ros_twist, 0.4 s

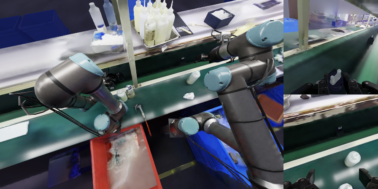R 377 -359 424, 49 1 -87, 2 -100 1, 87. L 485 290 117, 72 -56 -40, -55 -82 17, 33. Camera -67 4 873, 41 4 -91, 4 -100 -2

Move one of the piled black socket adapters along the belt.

right_twist: {linear: {x: 0.000, y: 0.000, z: 0.000}, angular: {x: 0.00, y: 0.00, z: 0.00}}
right_gripper: {position: 0.087}
left_twist: {linear: {x: 0.036, y: -0.006, z: -0.034}, angular: {x: 0.46, y: 0.17, z: 0.25}}
left_gripper: {position: 0.000}
